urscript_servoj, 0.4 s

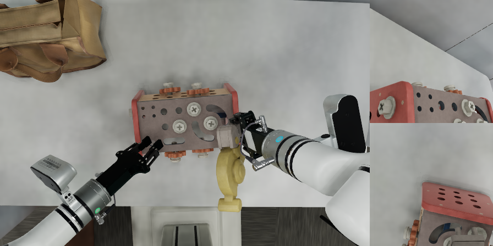R joints 69 82 -109 -70 -99 -96 -64, 396 -104 252, 5 26 -96, -94 -32 -13, 36. L joints -19 -73 129 118 133 30 -251, 359 78 217, 50 -61 -61, -7 -73 68, 31. Camera 489 4 858, -13 0 -99, 0 -100 0
servoj([1.2078, 1.4234, -1.9024, -1.2148, -1.7334, -1.6792, -1.1257]) # right
rq_move(106) # right
servoj([-0.3386, -1.2667, 2.2469, 2.0539, 2.3159, 0.5168, -4.3800]) # left
rq_move(126) # left

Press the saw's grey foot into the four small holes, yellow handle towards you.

servoj([1.2326, 1.4985, -1.8536, -1.0825, -1.6927, -1.6070, -1.1412]) # right
rq_move(182) # right
servoj([-0.3198, -1.1748, 2.3889, 1.9921, 2.3748, 0.2478, -4.1350]) # left
rq_move(160) # left
